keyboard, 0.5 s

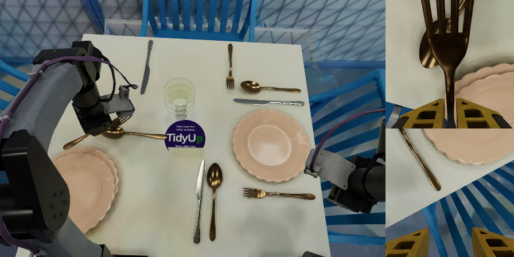R 316 537 92, 6 98 16, 47 -17 86, 34. L -252 601 253, -14 99 -9, 48 -1 -88, 6. Camera 698, 0 92 38, 100 0 0

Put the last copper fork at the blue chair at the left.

L> a22 f25 w111 i4 e22 x6
